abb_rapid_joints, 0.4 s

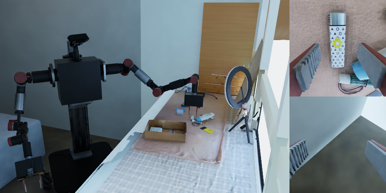R joints 112 -78 -86 -76 17 53 -8, 607 -390 -91, 74 2 -68, 0 -100 -3, 70. L joints -136 -58 56 -61 6 114 -94, 396 782 42, 0 0 -100, 62 78 0, 45. Torso joints 441. Base. Head 28 46. Camera 1875 -319 843, -85 40 -34, 42 91 0
T_ROB_R: MoveAbsJ [112.2,-78.2,-85.7,-76.5,17.2,52.7,-8.4], vmax, fine, tool0;
T_ROB_R: g_MoveTo 70.0;
T_ROB_L: MoveAbsJ [-135.5,-58.2,56.3,-61.0,5.8,114.3,-94.4], vmax, fine, tool0;
T_ROB_L: g_MoveTo 44.6;
Set_torso [441.0];
Set_base [0.0,0.0,0.0];
Set_head [28.0,45.9];

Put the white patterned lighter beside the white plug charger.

T_ROB_L: MoveAbsJ [-133.7,-59.1,55.3,-60.8,5.7,111.8,-94.7], vmax, fine, tool0;
T_ROB_L: g_MoveTo 44.8;
Set_base [-0.1,0.0,0.0];
